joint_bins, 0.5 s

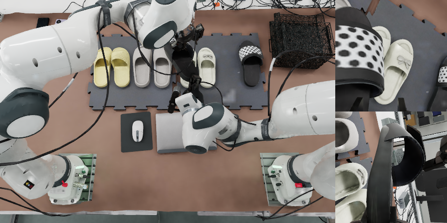R joints 44 7 30 -133 -89 112 58, 369 -67 271, 93 -4 -37, 35 -22 91, 24. L joints -36 23 -16 -91 10 133 -81, 491 -58 329, 26 -27 -93, 36 -87 35, 44. Camera -44 24 1036, 32 2 -95, 0 -100 -2

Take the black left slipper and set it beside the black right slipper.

115 109 116 112 138 148 105 0 127 127 129 128 128 128 128 255
